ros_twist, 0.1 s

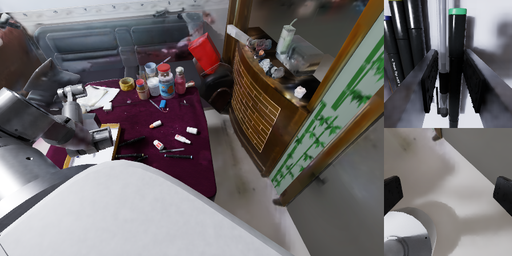R 361 -370 52, 43 1 -90, -2 -100 -1, 94. L 256 886 39, 0 0 -100, 63 -77 0, 23. Base. Head 34 49. Camera 50 36 870, 54 38 -75, 57 -82 -1

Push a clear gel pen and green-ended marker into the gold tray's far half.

right_twist: {linear: {x: 0.000, y: 0.000, z: 0.000}, angular: {x: 0.00, y: 0.00, z: 0.00}}
right_gripper: {position: 0.094}
left_twist: {linear: {x: -0.003, y: -0.002, z: -0.049}, angular: {x: 0.00, y: 0.00, z: 0.00}}
left_gripper: {position: 0.013}
cmd_vel: {linear: {x: 0.000, y: 0.000}, angular: {z: 0.00}}
head: {pan: 0.00, tilt: 0.00}
